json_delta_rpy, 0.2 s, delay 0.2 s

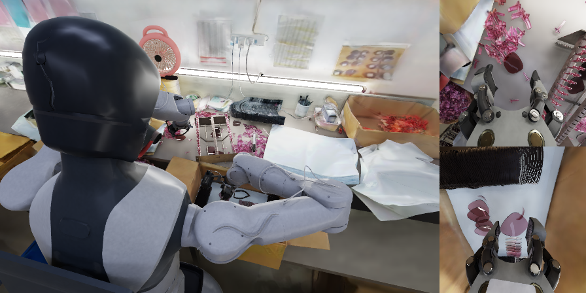R 307 -192 104, 2 28 -96, 100 -5 1, 57. L 578 111 209, 35 30 -89, 60 -80 -4, 73. Camera -181 -279 935, 68 15 -71, 22 -98 0

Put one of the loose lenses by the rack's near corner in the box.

{"right": {"position": {"x": -0.5, "y": -0.4, "z": -13.9}, "rotation": {"roll": 0.1, "pitch": -0.1, "yaw": 0.6}, "grip": 0.13}, "left": {"position": {"x": -0.2, "y": -0.5, "z": 0.0}, "grip": 0.61}}
